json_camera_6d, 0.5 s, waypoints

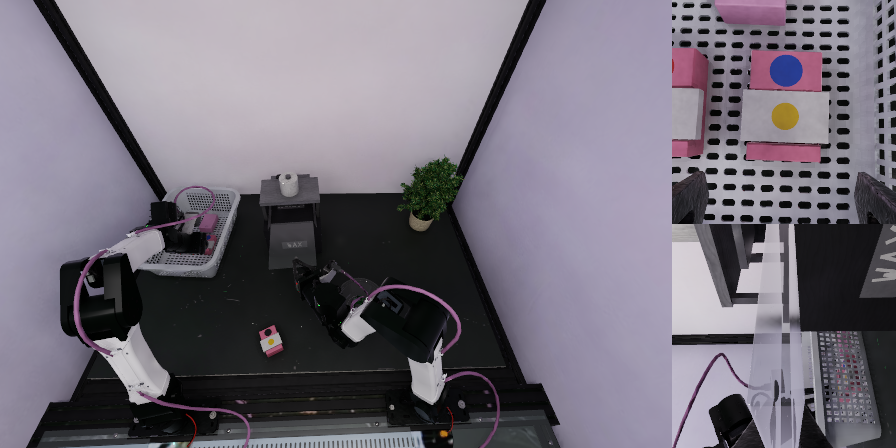R -113 113 821, -54 -65 54, -3 65 76, 8. L -461 68 945, -2 15 99, 100 3 1, 63. Camera 847, 2 -65 -76
{"right": {"position": [-0.113, 0.113, 0.821], "rotation": [0.844, -0.392, 0.365, -0.025, 0.652, 0.758], "gripper": 0.008}, "left": {"position": [-0.461, 0.068, 0.945], "rotation": [0.024, -0.988, 0.151, 1.000, 0.026, 0.012], "gripper": 0.063}}

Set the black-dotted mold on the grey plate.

{"right": {"position": [-0.113, 0.113, 0.821], "rotation": [0.844, -0.393, 0.365, -0.025, 0.651, 0.759], "gripper": 0.000}, "left": {"position": [-0.427, 0.079, 0.842], "rotation": [-0.084, -0.985, 0.149, 0.993, -0.070, 0.094], "gripper": 0.064}}
